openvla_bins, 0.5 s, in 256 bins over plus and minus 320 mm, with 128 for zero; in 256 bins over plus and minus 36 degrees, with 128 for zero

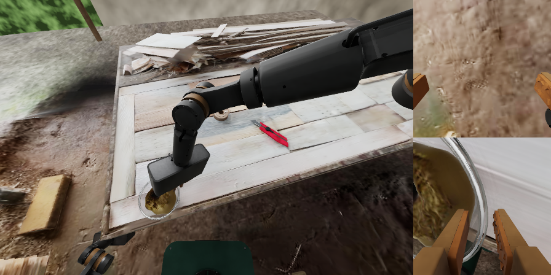R -90 148 428, -22 66 72, 80 -31 52, 16. L -431 489 760, -4 28 96, 100 2 4, 72. Base. Camera 496, 0 -55 -84

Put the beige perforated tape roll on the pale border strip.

130 121 121 127 129 129 242 128 128 128 128 128 128 255 128 128 128
